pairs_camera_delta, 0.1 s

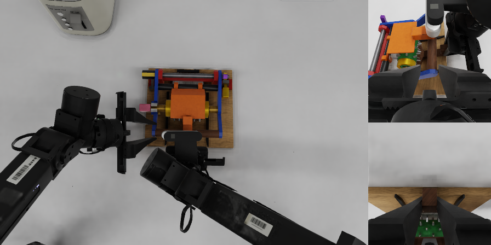R 6 63 736, 1 -34 94, -100 -2 1, 20. L -72 20 667, 76 -2 65, -1 100 3, 30. Camera 759, 0 -24 -97

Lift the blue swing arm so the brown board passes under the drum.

R: position x=+0 y=+0 z=+0 rotation rx=+0.0 ry=+0.0 rz=+0.0 grip=-20 | L: position x=-28 y=-4 z=-17 rotation rx=+6.9 ry=-2.7 rz=+0.6 grip=+1
